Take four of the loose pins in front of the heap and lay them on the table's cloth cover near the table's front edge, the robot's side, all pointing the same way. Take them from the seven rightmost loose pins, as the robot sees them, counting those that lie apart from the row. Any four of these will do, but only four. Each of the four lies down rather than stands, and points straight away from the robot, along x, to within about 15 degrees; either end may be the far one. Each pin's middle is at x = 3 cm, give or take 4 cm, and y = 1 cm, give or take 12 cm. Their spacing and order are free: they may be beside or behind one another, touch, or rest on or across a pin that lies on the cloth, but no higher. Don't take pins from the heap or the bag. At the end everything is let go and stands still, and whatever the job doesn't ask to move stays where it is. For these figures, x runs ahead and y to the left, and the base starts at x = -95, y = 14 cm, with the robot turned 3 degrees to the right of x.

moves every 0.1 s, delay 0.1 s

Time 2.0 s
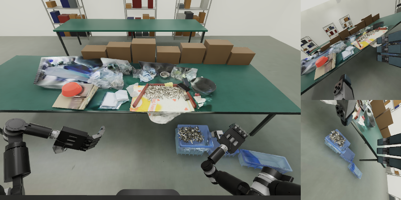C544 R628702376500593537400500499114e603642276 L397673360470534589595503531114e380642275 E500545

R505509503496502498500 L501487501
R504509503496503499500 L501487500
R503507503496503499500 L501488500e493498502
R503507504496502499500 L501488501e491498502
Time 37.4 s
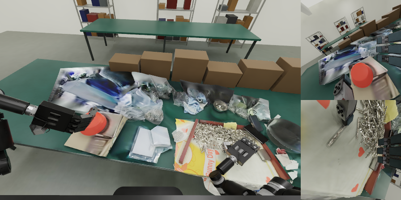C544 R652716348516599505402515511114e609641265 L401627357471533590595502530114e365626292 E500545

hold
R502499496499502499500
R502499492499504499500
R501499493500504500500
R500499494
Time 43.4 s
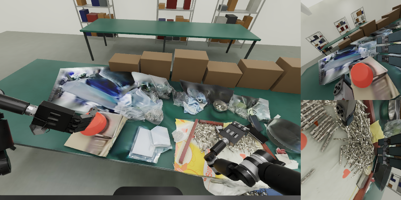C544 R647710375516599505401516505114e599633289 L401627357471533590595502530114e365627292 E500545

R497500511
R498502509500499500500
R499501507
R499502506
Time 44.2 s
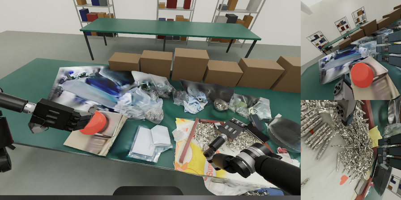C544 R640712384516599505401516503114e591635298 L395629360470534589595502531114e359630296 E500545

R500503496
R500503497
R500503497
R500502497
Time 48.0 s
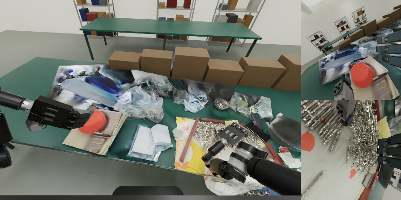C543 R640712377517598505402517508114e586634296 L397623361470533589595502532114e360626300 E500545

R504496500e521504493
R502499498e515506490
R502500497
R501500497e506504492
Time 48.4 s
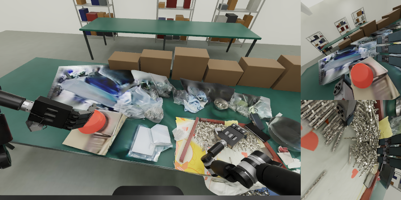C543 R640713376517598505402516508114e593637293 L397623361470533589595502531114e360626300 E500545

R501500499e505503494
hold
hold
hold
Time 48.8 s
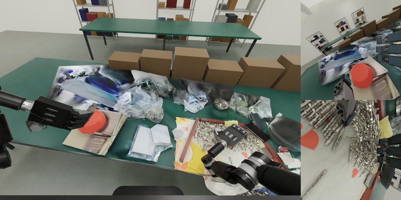C543 R640713376517598505402516508114e594637291 L397624361470533589595502531114e360626300 E500545

hold
R498500501501499501500
R495499502501498501500
R498499498
R500500496
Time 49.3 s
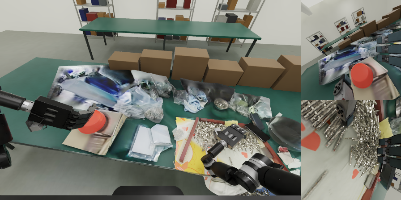C543 R639713376516599506401515506114e595638290 L397624361470533589595502531114e360626300 E500545

R500500495
R500500495
R501500496
R501500497
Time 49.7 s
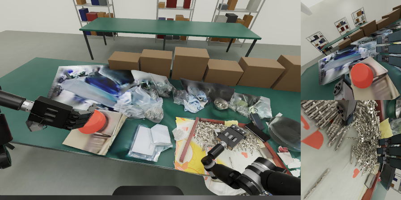C543 R638713375516599506401515506114e597640286 L397624361470533589595502531114e360626300 E500545

R500500497
R500500497
R500500497
R500499497
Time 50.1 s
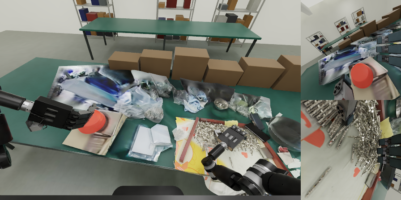C543 R638713373516599506401515506114e598640285 L397624361470533589595502531114e360626300 E500545

R501499497
R501500497
R500500498
R500500498
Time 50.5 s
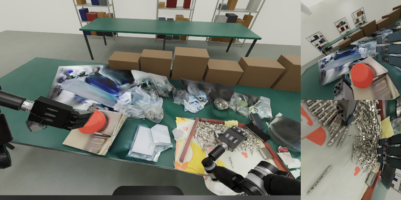C543 R638713372516599506401515505114e599641283 L397624361470533589595502531114e360626300 E500545

R500500497
R500499497
R501499498
R501500498
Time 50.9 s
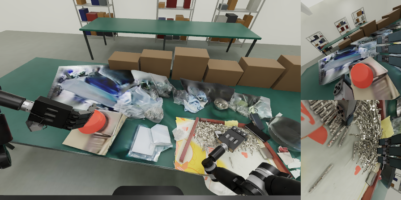C543 R638713371516599506401515505114e600641282 L397624361470533589595502531114e360626300 E500545

hold
hold
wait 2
R500499497500497500500
R500499495499493499500
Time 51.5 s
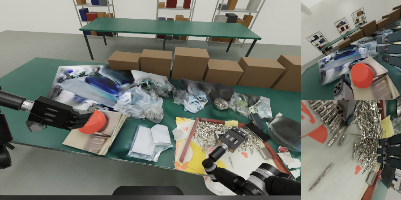C543 R638713371515599506401515505114e601642281 L397624361470533589595502531114e360626300 E500545

R502500493499495499500
R502500493
R501500494
R500500495
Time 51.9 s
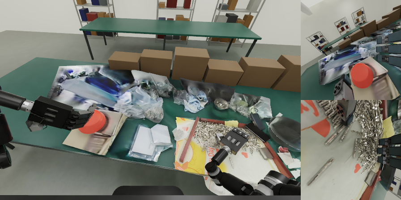C543 R639713368515599506401516500114e606643275 L397624361470533589595502531114e360626300 E500545

R501500495
R501500495
R501500497
R501500497
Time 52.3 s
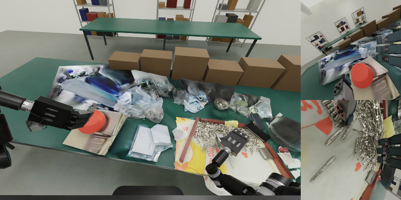C543 R639713366516599506401516499114e607644273 L397624361470533589595502531114e360626300 E500545

R500499497
R500499497
R501500497
R501500498
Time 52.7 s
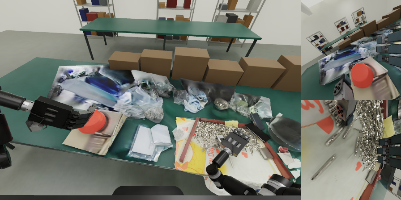C543 R639713365516599506401516499114e608644271 L397624361470533589595502531114e360626300 E500545

R500500498
R500500497
R501499497
R501500497
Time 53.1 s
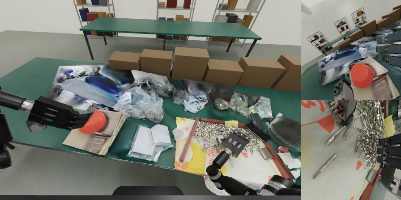C543 R639713364516599506401516499114e608644271 L397624361470533589595502531114e360626300 E500545

R500500498
R500499498
R501500497
R501500497
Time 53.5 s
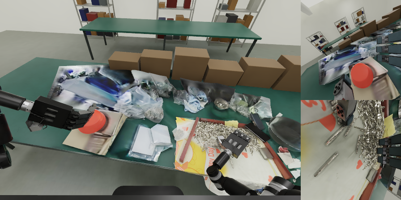C543 R639713363516599506401516499114e608644270 L397624361470533589595502531114e360626300 E500545

hold
hold
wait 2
R501500497500497500500
R503500495500494500500
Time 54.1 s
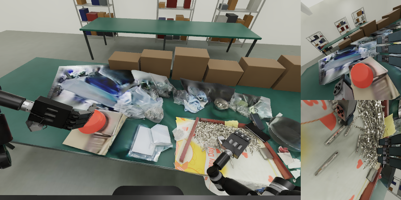C543 R639713362516599506401516498114e609644269 L397624361470533589595502531114e360626300 E500545

R503500496500495500500
R502500496
R501500494
R501499494
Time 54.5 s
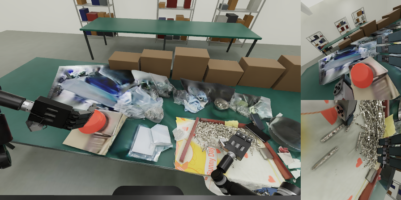C543 R640713360515599507401516494114e614644264 L397624361470533589595502531114e360626300 E500545

R501499495
R500500496
R500500496
R501500497
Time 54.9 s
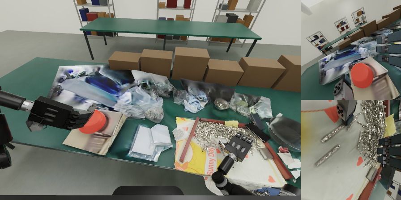C543 R640713359515599507401516493114e615644263 L397624361470533589595502531114e360626300 E500545

R501500497
R500500497
R500500497
R501499498
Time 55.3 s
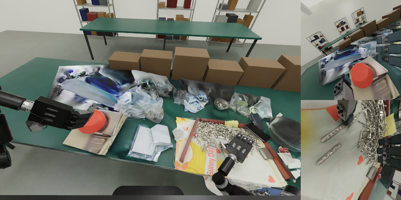C543 R641713357515599507401516493114e615644262 L397624361470533589595502531114e360626300 E500545

R501499498
R501500497
R500500497
R500500498
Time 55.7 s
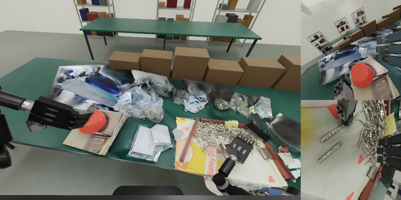C543 R641713356515599507402516493114e616644261 L397624361470533589595502531114e360626300 E500545

R500500498
R501499498
R501499498
R500500498
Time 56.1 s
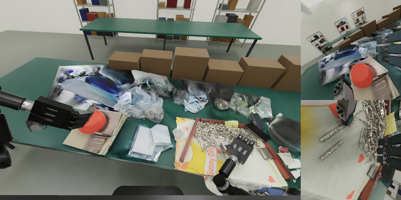C543 R641713355515599507402516493114e616644260 L397624361470533589595502531114e360626300 E500545

R500500498
hold
hold
hold
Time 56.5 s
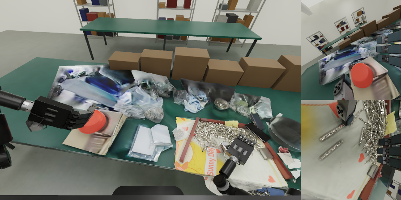C543 R641713355515599507402516493114e616644260 L397624361470533589595502531114e360626300 E500545

hold
R500499498501506500500
R501499497501511501500
R500500494500507501500
R500500491
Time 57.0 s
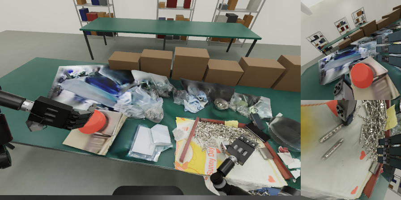C543 R642713354516599506401516502114e613645261 L397624361470533589595502531114e360626300 E500545

R500500490
R500500491
R500499492
R501499493
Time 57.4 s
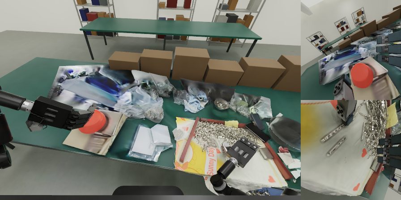C543 R642713350516599506401516503114e613645259 L397624361470533589595502531114e360626300 E500545

R501500494
R500500494
R500500495
R501500496
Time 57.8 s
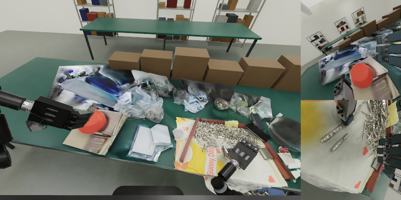C543 R642713347516599506401516503114e614644257 L397624361470533589595502531114e360626300 E500545

R501500496
R500500496
R500499496
R501499497
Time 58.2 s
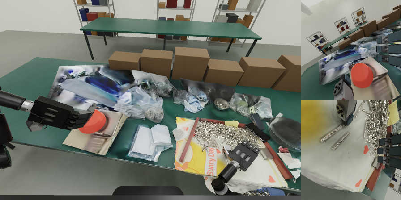C543 R642713346516599506401515503114e614644256 L397624361470533589595502531114e360626300 E500545

R501500497
R500500497
R500500498
R501500498
